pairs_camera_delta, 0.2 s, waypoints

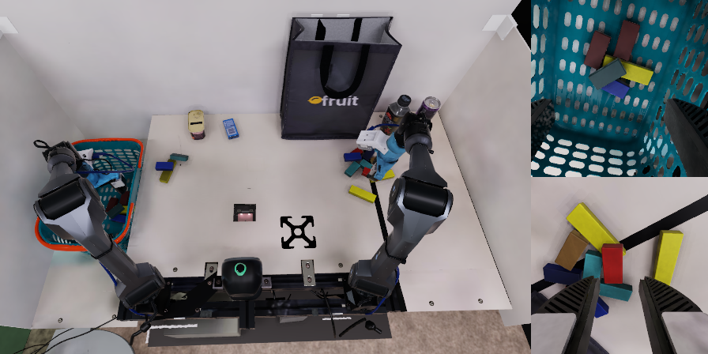R 345 -26 1007, -11 41 91, -45 79 -41, 44. L -522 56 1023, -1 45 89, 96 -24 13, 96. Camera 931, 2 -49 -87

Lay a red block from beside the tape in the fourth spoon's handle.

R: position x=+2 y=-3 z=+1 rotation rx=+0.4 ry=+0.1 rz=-0.7 grip=-1 | L: position x=-3 y=+10 z=+26 rotation rx=-2.7 ry=-0.1 rz=-0.4
